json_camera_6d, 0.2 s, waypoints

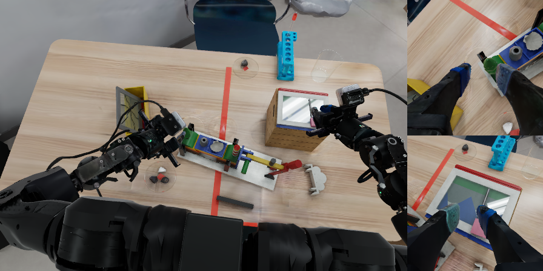R 286 -66 725, -30 -49 82, 95 -26 20, 19. L -68 -19 775, 52 -31 80, 57 82 -5, 29. Camera 863, 0 -39 -92
{"right": {"position": [0.286, -0.066, 0.725], "rotation": [-0.113, -0.833, -0.542, 0.946, -0.257, 0.198], "gripper": 0.019}, "left": {"position": [-0.068, -0.019, 0.775], "rotation": [0.637, -0.480, -0.603, 0.570, 0.820, -0.050], "gripper": 0.029}}

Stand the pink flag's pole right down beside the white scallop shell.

{"right": {"position": [0.293, -0.086, 0.738], "rotation": [-0.099, -0.901, -0.421, 0.962, -0.194, 0.189], "gripper": 0.020}, "left": {"position": [-0.065, -0.032, 0.754], "rotation": [0.698, -0.361, -0.619, 0.518, 0.851, 0.088], "gripper": 0.028}}
